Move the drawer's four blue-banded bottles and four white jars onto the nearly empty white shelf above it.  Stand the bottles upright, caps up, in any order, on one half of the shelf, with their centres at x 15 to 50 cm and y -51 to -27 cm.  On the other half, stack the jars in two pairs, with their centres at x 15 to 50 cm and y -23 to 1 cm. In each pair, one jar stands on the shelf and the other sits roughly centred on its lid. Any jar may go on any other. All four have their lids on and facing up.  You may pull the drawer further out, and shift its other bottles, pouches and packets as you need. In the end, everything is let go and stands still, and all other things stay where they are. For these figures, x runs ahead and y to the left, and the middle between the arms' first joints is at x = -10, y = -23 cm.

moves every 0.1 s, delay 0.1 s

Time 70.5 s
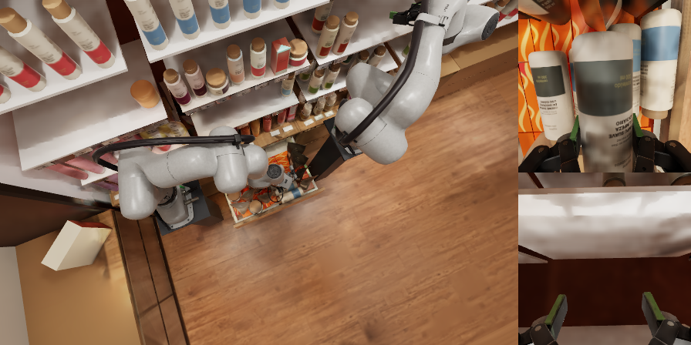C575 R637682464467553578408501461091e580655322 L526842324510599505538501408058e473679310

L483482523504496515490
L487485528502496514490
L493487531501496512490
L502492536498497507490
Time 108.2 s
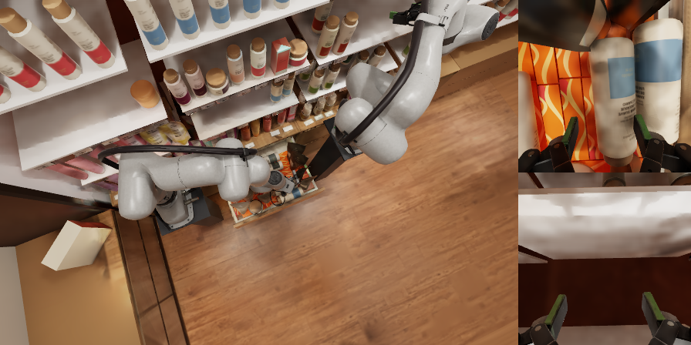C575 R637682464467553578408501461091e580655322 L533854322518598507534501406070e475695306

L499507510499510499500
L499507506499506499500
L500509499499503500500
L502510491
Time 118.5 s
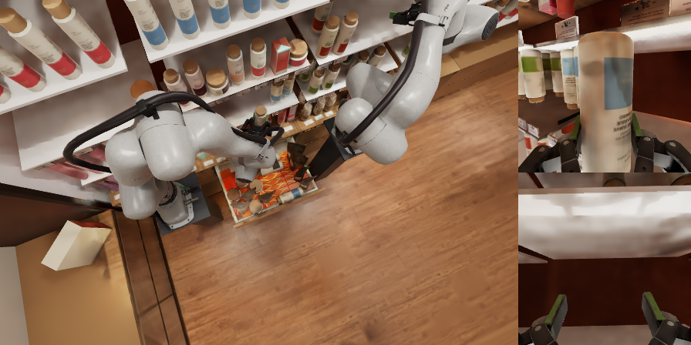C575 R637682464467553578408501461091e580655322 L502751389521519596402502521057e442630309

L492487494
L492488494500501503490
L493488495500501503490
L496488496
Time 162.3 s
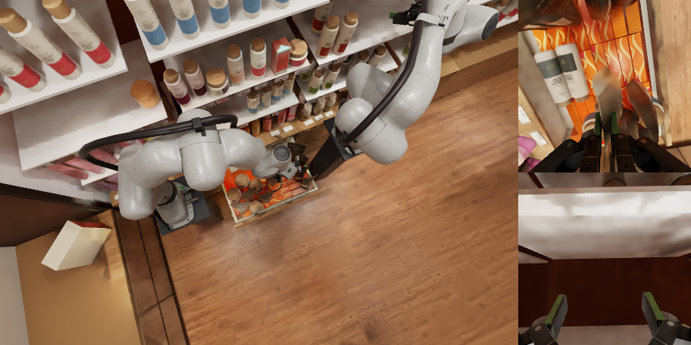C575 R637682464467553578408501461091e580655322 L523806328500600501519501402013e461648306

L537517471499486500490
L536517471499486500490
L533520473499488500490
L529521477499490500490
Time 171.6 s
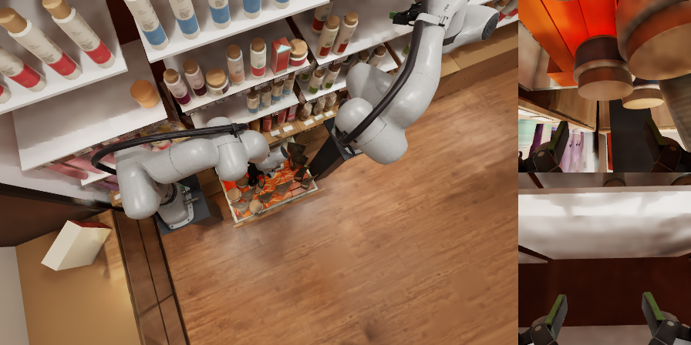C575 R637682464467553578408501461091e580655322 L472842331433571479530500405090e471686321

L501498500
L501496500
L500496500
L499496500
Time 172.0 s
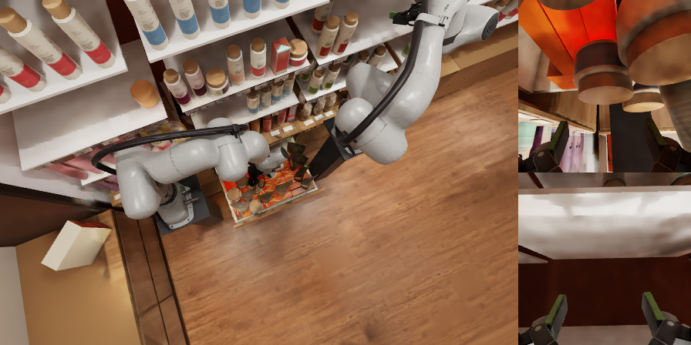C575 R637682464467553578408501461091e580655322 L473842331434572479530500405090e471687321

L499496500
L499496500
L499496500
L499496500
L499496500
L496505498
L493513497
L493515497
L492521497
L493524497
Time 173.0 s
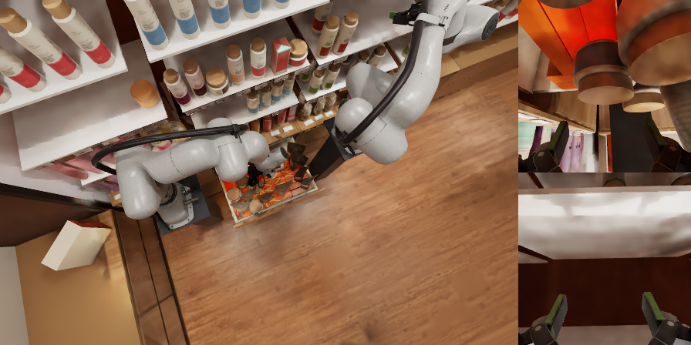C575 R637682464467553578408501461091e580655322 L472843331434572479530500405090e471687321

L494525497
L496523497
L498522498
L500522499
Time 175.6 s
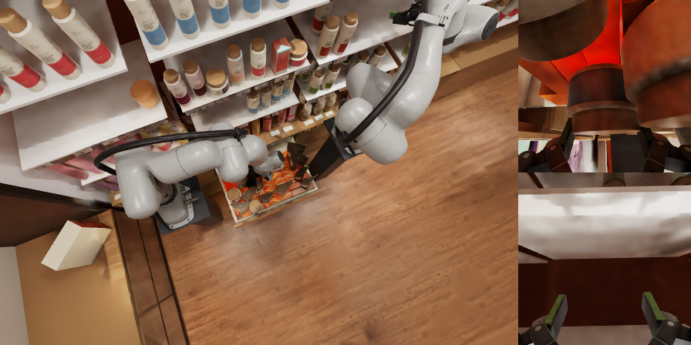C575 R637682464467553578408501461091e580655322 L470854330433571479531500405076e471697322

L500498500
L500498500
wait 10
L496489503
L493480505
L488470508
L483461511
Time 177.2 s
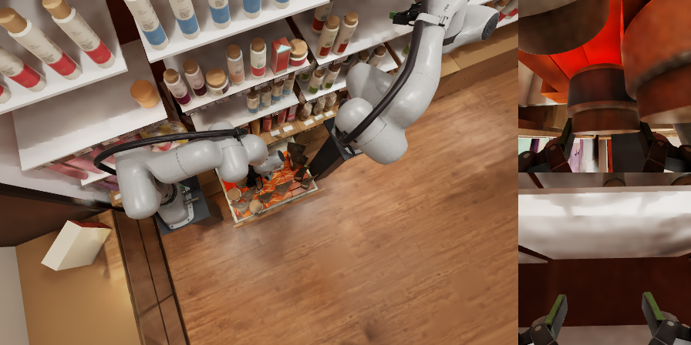C575 R637682464467553578408501461091e580655322 L470852331433571479530500405076e471695322

L481455512500501499490
L480453511499502499490
L484447512498507499490
L487442513498513498490
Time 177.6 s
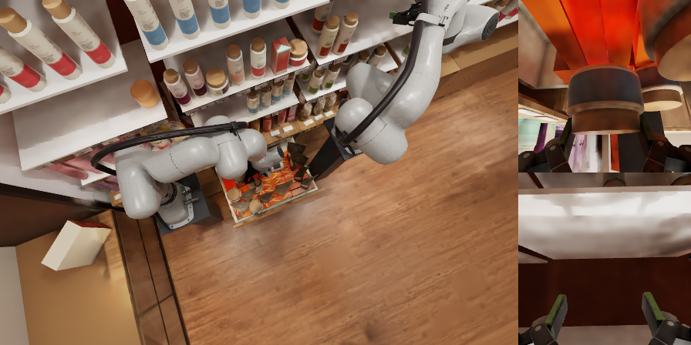C575 R637682464467553578408501461091e580655322 L466842335432571481529502404076e470685322

L491436515498519498490
L494431516498524498490
L496429516498526499490
L497430516498528499490
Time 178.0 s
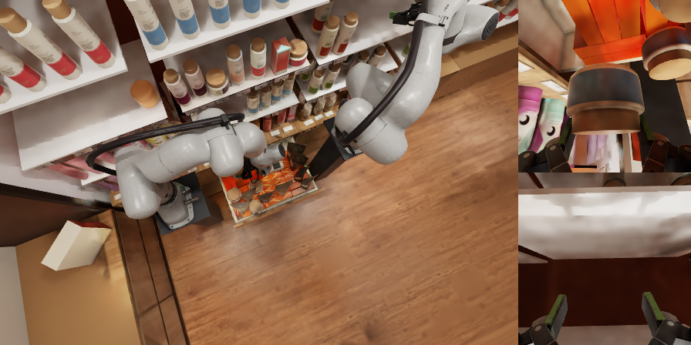C575 R637682464467553578408501461091e580655322 L466825341430571493511501401076e468670320

L498433516498528499490
L498436517498528499490
L497439518498528499490
L498440519498528499490
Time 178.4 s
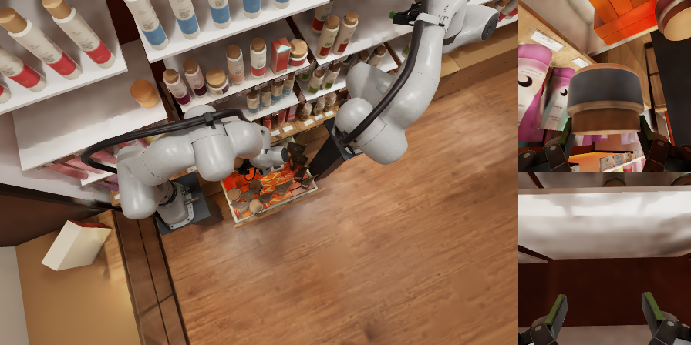C575 R637682464467553578408501461091e580655322 L467807347431571514483502402076e462654314

L498442520498528499490
L499443520497528499490
L500445521497528499490
L501446522497528499490
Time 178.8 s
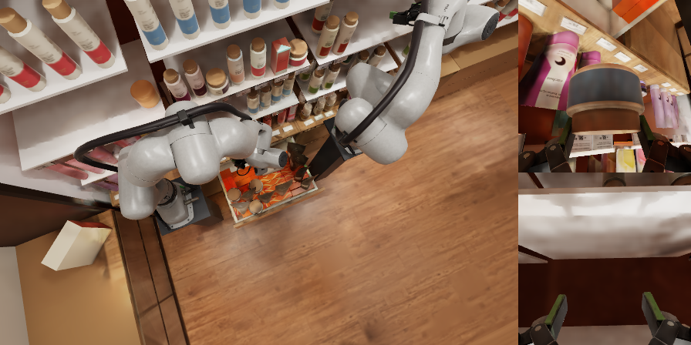C575 R637682464467553578408501461091e580655322 L468791354437570533456502410076e454641309

L502448523497528499490
L503450523497528498490
L503452523497529498490
L503454524496529498490
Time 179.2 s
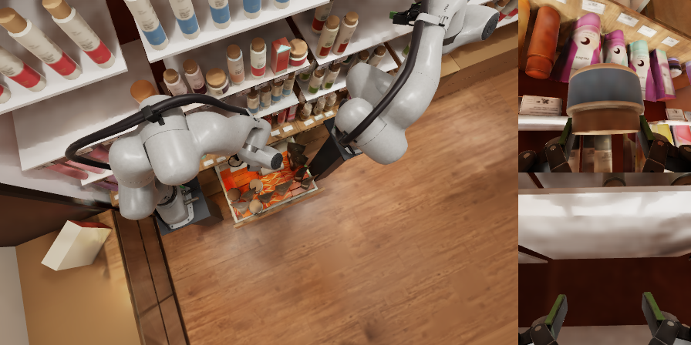C575 R637682464467553578408501461091e580655322 L469776362448569550433502426076e443630306

L503456525496529498490
L503458527496528498490
L501464532496528499490
L499470536496528499490
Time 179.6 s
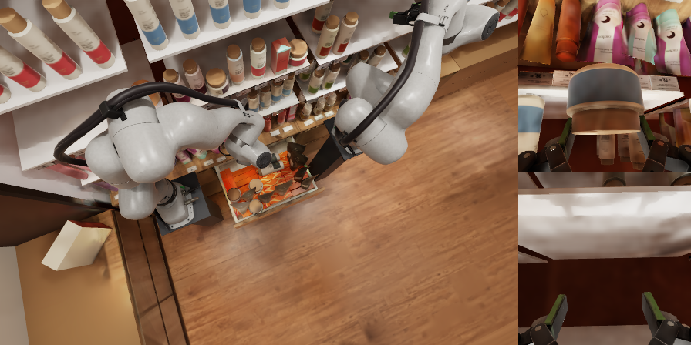C575 R637682464467553578408501461091e580655322 L471763372464569563414503448076e430622306

L498481526496520499490
L496490528495518500490
L498495528496518501490
L499498530497518501490
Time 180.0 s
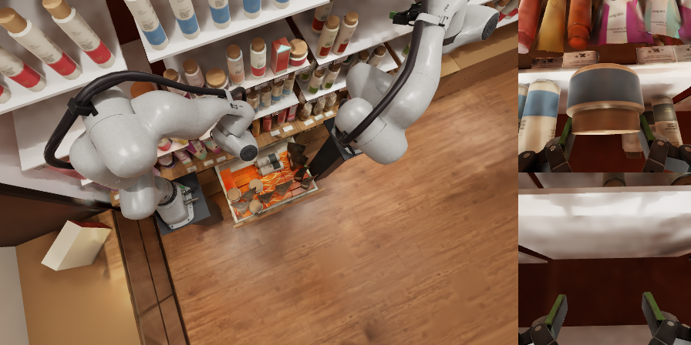C575 R637682464467553578408501461091e580655322 L469758382478569569405502468076e421618307

L499498523497513501490
L499500520497510501490
L501501517497509500490
L503502517497508500490
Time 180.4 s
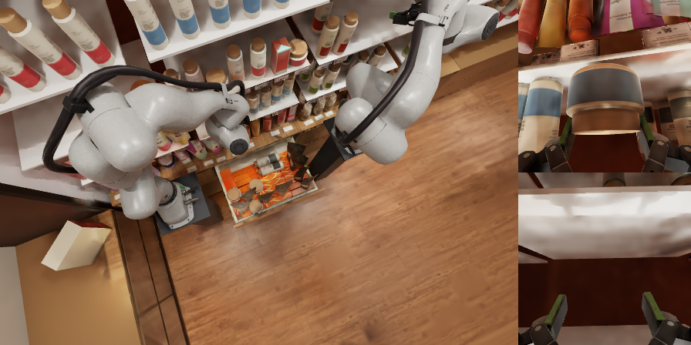C575 R637682464467553578408501461091e580655322 L468758389486570570402501479076e419618310

L502503517497507500490
L503503514498505500490
L504505513498504500490
L506507513498503500490
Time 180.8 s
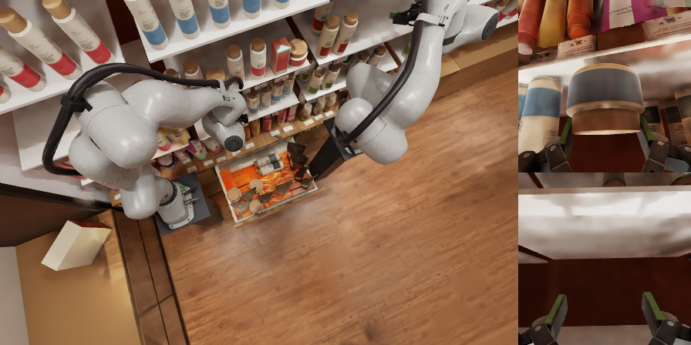C575 R637682464467553578408501461091e580655322 L467758392489570570401501484076e419618311

L506509514498503500490
L506510515
L506510516
L507509514
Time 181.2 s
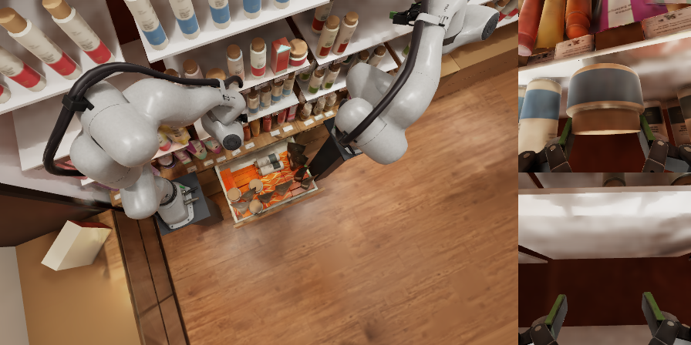C575 R637682464467553578408501461091e580655322 L466759393490571570401500486076e419619312

L508507512
L508506510
L508504509
L508504509
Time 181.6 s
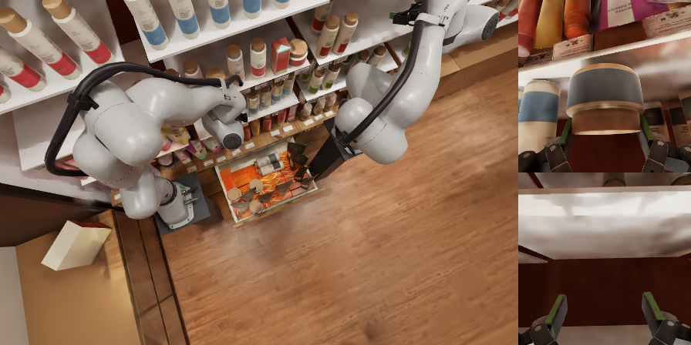C575 R637682464467553578408501461091e580655322 L466760394490571570401499486076e421619312

L508504508
L506504508
L504504506
L502503503
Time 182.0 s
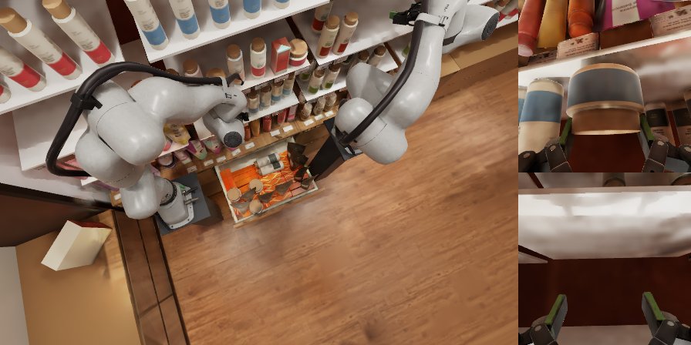C575 R637682464467553578408501461091e580655322 L468761396491571570401500487076e422620313

hold
hold
L500498498
L500497498
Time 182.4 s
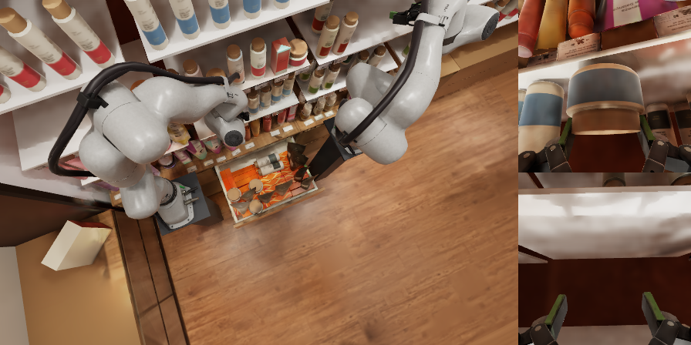C575 R637682464467553578408501461091e580655322 L468762396491572569401500487076e424621314

L500497498
L500497498
L500497498
L500497498
L500497498
L500497498
L499500503
L498502506
L498503507
L498505509
L497507511
L497508512
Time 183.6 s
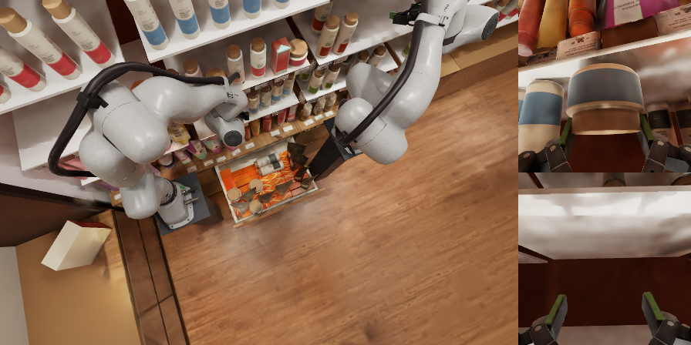C575 R637682464467553578408501461091e580655322 L468762397492571570401501487076e423621314

L497509512
L498513511
L499516509
L499517508
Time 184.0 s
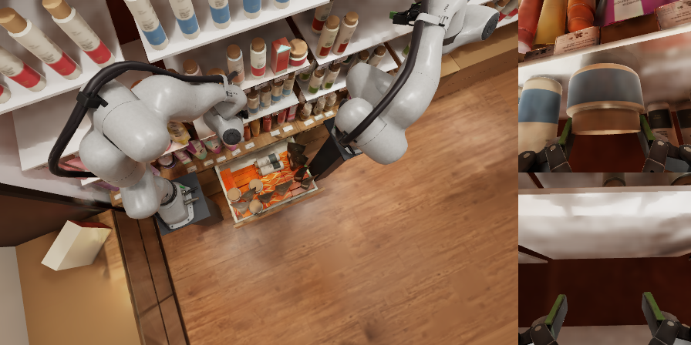C575 R637682464467553578408501461091e580655322 L467762399492571570401501487076e423621314

L500515507
L500513507
L500510506
L500509506
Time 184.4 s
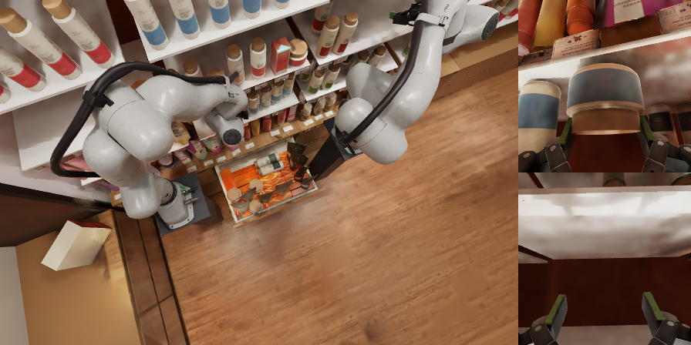C575 R637682464467553578408501461091e580655322 L467764399492571570401501487076e425622315

L500509506
L500508505
L499507504500499501515
L500504502500500501515
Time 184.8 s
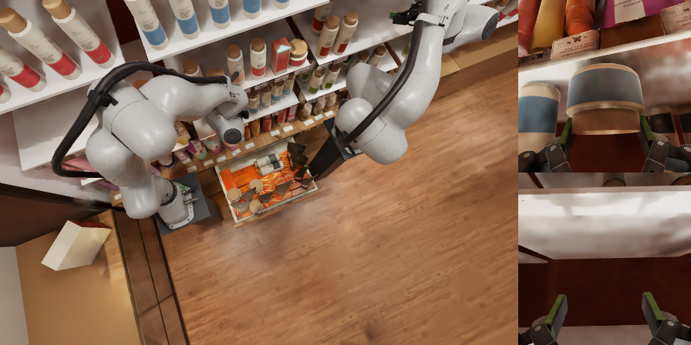C575 R637682464467553578408501461091e580655322 L467765400491571569401501487076e427623316

L500502500500500500515
L501499499500500500511
L499500497
L498500496
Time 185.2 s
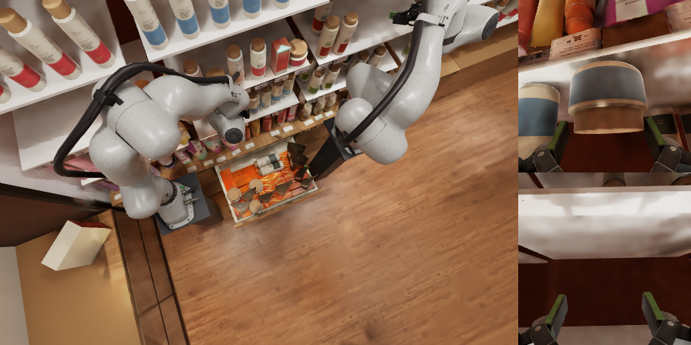C575 R637682464467553578408501461091e580655322 L468766401491571570401500487090e428624317

L498501496
L498501496
L498501496
L498501496
L498500497
L498500497
L499499498
L500499498
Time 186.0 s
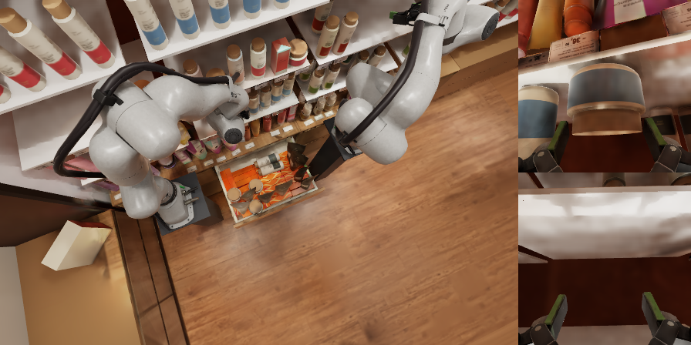C575 R637682464467553578408501461091e580655322 L467766401491571570401500487090e428624317

L500498499
L500498499
L500498500
L500498500
L500498500
L500498500
L500498500
L500498500
L500498500
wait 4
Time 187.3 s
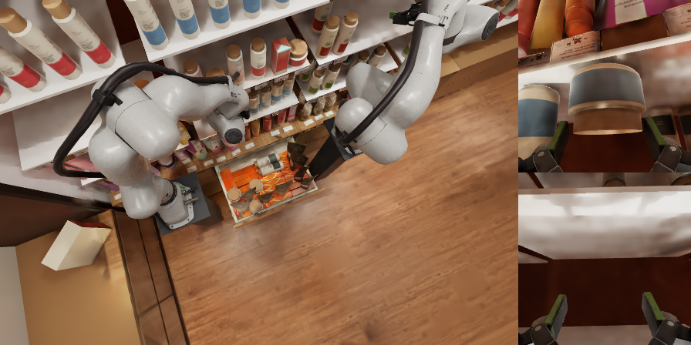C575 R637682464467553578408501461091e580655322 L467766401491571569401500487090e428623316

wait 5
L500493494
L501487488
L503481482
L503476478
L503474475500500500500
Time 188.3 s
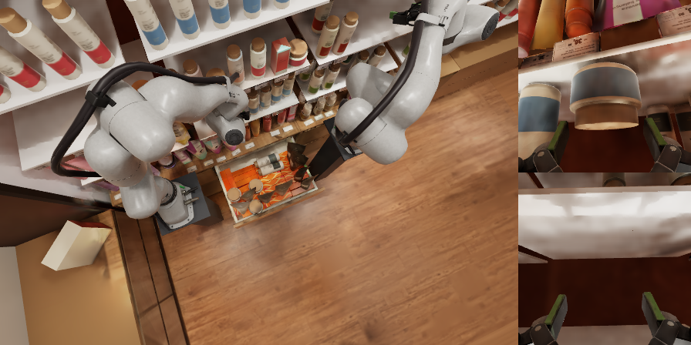C575 R637682464467553578408501461091e580655322 L468763398490571569401500486090e425622315

L502474474500499500500
L500479469499493501500
L499484465499487501500
L499492463499482502500
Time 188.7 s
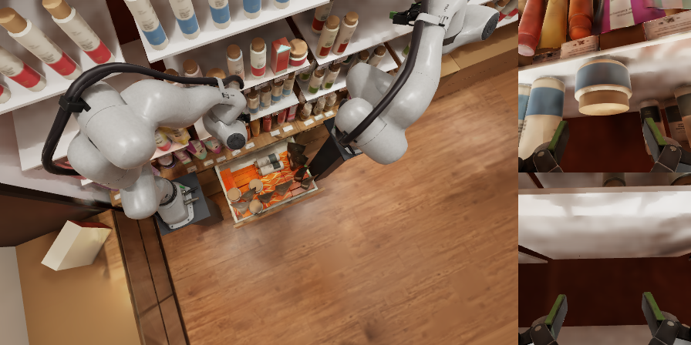C575 R637682464467553578408501461091e580655322 L468757390486572568402499481090e418618310

L500498463499479503500
L501503465499477503500
L502506468498476503500
L506508474499475503500
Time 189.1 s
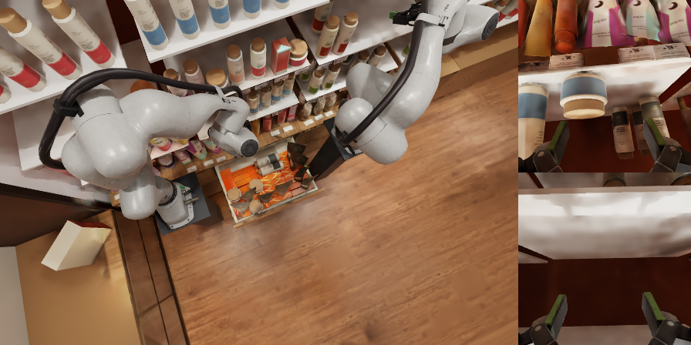C575 R637682464467553578408501461091e580655322 L465756376468573561409494459090e417617306

L509510478499475503500
L511515481500475504500
L512519482500474504500
L513522482501474504500
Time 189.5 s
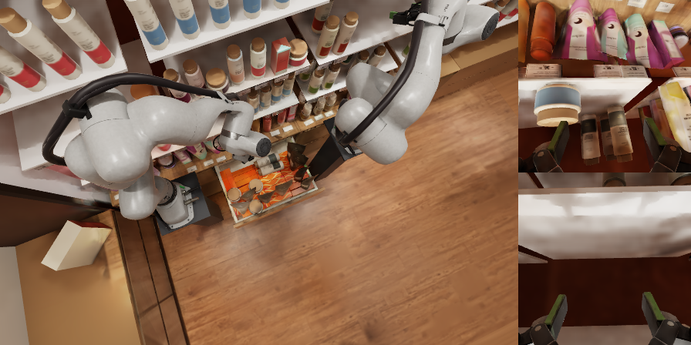C575 R637682464467553578408501461091e580655322 L463756365452574546423489437090e421618304

L514524482502473504500
L514525482503473504500
L514526483503473504500
L514527484503473505500
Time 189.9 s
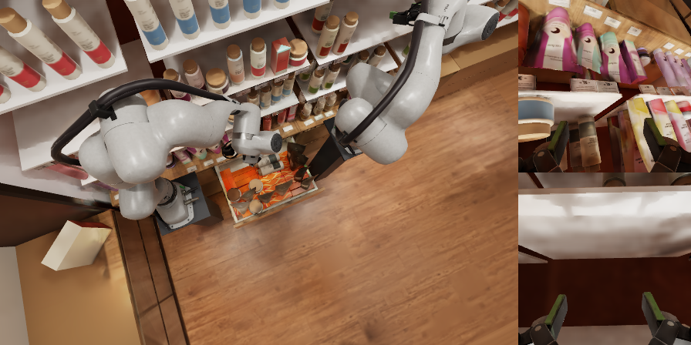C575 R637682464467553578408501461091e580655322 L462759355438573529443483420090e429621305

L514528484503472505500
L513530485504472505500
L513532486504472505500
L511534487504472505500
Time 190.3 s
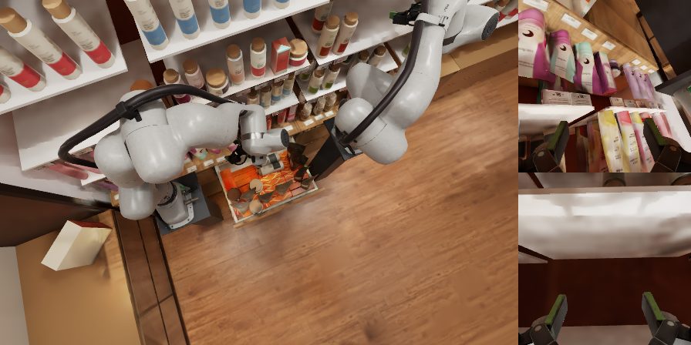C575 R637682464467553578408501461091e580655322 L463764346430571509468480408090e438626306

L511535488504472505500
L510537489504472505500
L510538489504472505500
L509540489504472505500
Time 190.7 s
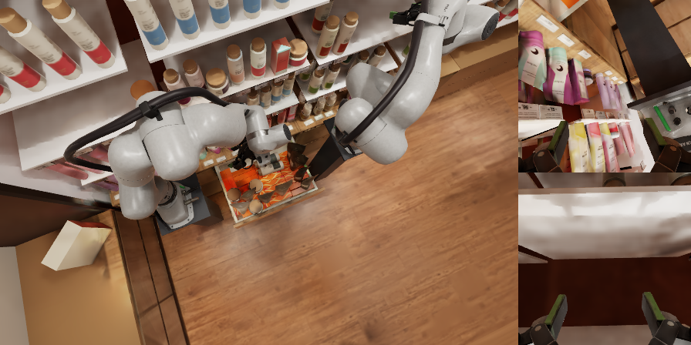C575 R637682464467553578408501461091e580655322 L463770338427568489495478403090e444632309

L508541489505472506500
L507543489505472506500
L507544489505472506500
L506547490505472506500
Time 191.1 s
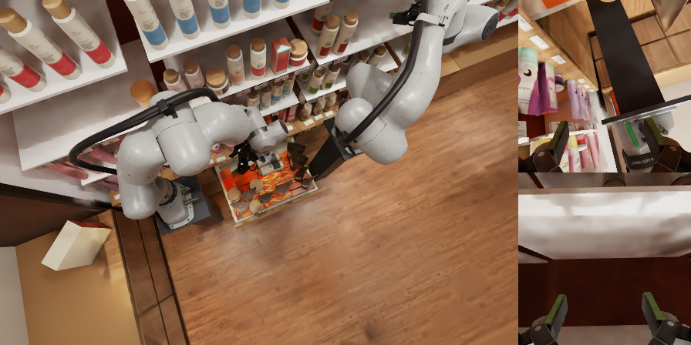C575 R637682464467553578408501461091e580655322 L463778331431565469523479405090e449637314

L505549491505471506500
L504553492506471505500
L503555492507472505500
L502558492507472506500
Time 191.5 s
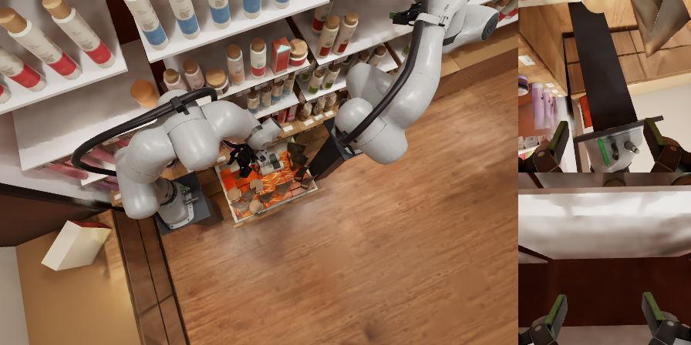C575 R637682464467553578408501461091e580655322 L464787324439562451549480415090e453643318

L499559491508472506500
L496561491508472507500
L494562490508472507500
L491563491509472507500
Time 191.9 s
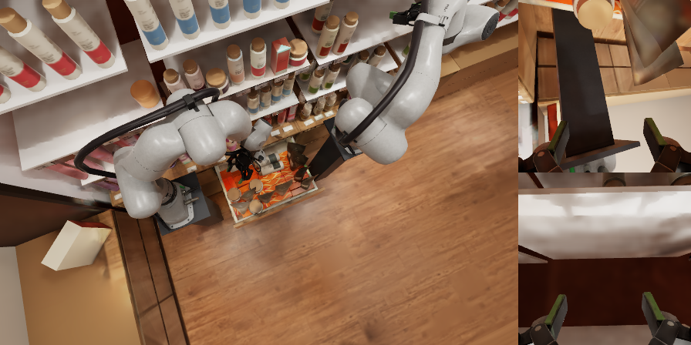C575 R637682464467553578408501461091e580655322 L464799319453562438571485431090e456650324

L490564491509473508500
L490551495508480507500
L491551494507482507500
L492553493508481507500
